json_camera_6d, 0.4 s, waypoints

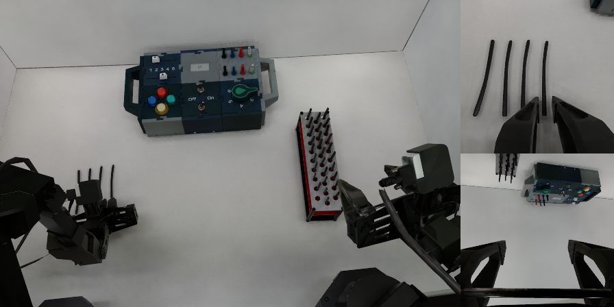R 200 39 582, -28 -44 85, -95 27 -18, 71. L -290 118 953, -11 -36 93, 99 -16 5, 13. Camera 931, -2 -43 -90
{"right": {"position": [0.200, 0.039, 0.582], "rotation": [0.154, 0.857, 0.493, -0.946, 0.271, -0.176], "gripper": 0.071}, "left": {"position": [-0.290, 0.118, 0.953], "rotation": [-0.132, -0.919, -0.372, 0.985, -0.162, 0.050], "gripper": 0.013}}

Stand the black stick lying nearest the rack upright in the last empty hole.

{"right": {"position": [0.200, 0.039, 0.582], "rotation": [0.154, 0.856, 0.493, -0.946, 0.272, -0.177], "gripper": 0.071}, "left": {"position": [-0.289, 0.124, 0.967], "rotation": [-0.132, -0.918, -0.373, 0.986, -0.161, 0.048], "gripper": 0.014}}
